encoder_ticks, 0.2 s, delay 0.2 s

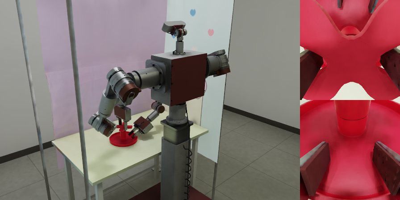R joints -24 99 105 63 -77 -41 -2, 386 72 23, 15 83 -53, 98 -17 0, 47. L joints -119 -90 157 -102 -29 111 16, 399 136 107, 0 -1 -100, -100 1 0, 61. Camera -1038 1079 935, 72 -60 -34, -64 -77 0
1772,3173,3241,2762,1174,1585,2025,47,697,1027,3831,886,1720,3311,2227,61

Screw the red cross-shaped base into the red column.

1775,3175,3239,2766,1179,1593,2018,46,716,1012,3808,886,1750,3326,2359,60
